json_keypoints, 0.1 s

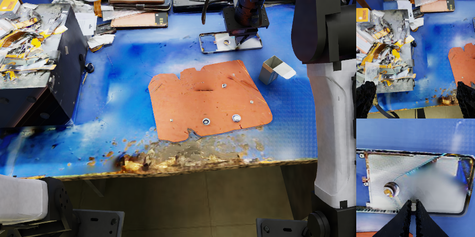R 499 -117 26, 19 3 -98, 17 -98 0, 8. L 275 273 318, 49 -1 -87, 0 -100 1, 94. Camera -82 -3 545, 53 6 -85, 6 -100 -3
{"right": {"points": [476.7, -120.9, 143.4, 497.0, -103.1, 25.6, 501.9, -130.8, 25.7]}, "left": {"points": [215.8, 274.5, 422.2, 275.4, 216.5, 318.6, 274.9, 330.5, 317.2]}}

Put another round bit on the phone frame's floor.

{"right": {"points": [479.3, -125.2, 140.6, 502.4, -108.3, 23.5, 507.0, -131.4, 23.4]}, "left": {"points": [215.7, 274.5, 422.3, 275.3, 216.5, 318.7, 274.8, 330.4, 317.3]}}
